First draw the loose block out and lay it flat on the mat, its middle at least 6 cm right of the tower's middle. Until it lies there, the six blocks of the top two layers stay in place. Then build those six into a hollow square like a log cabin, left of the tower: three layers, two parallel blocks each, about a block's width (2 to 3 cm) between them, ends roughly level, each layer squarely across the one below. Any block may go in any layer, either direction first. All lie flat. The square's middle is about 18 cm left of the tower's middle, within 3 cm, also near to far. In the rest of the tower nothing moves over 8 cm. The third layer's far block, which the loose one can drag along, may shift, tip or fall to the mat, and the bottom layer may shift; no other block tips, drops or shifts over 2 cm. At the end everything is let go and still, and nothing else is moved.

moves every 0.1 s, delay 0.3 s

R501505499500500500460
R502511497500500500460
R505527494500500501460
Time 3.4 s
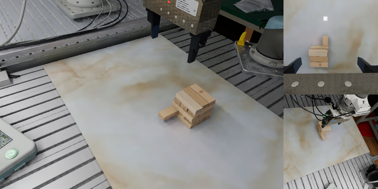C542 R522559354502600500558499419111

R508541491500501501466
R510560489500501501478
R512573488499501502489
R510579489
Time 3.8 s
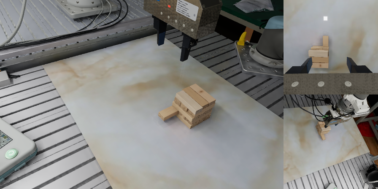C542 R523563353502600501558499419057

R509581491
R506569494
R504557496
R503539498
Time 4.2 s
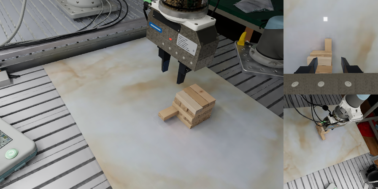C542 R525580350501600500557499418047

R502526499
R501515499
R500508499
R500504499
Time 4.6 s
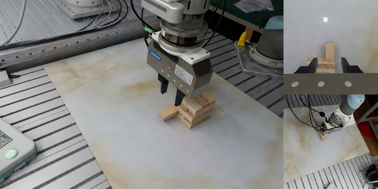C542 R526593349501600500557499418047

R500502499
hold
hold
hold
